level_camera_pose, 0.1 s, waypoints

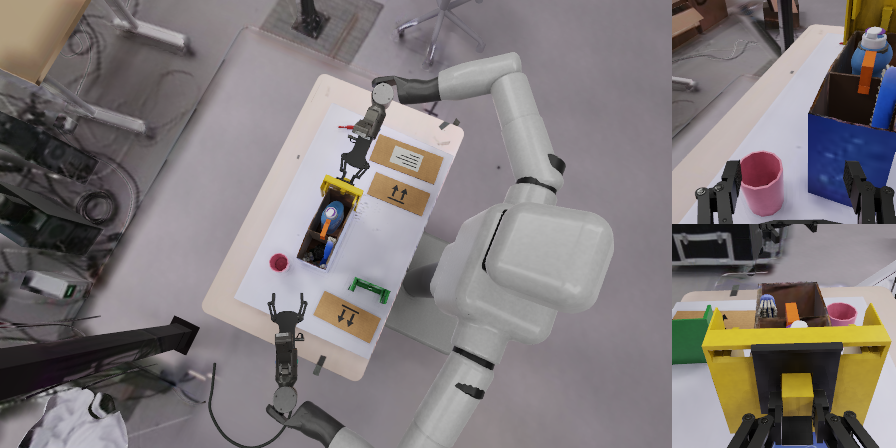R 37 1022 331, -40 26 -88, -91 -1 41, 20. L -135 1036 -14, -3 21 98, 100 8 2, 72. Camera 1240, 0 98 19, 100 0 0
R509755333460526412409499541020 L466759247497521598600508502072

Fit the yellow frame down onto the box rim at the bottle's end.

R509758333460526412409499541000 L466759246497521598600508502072
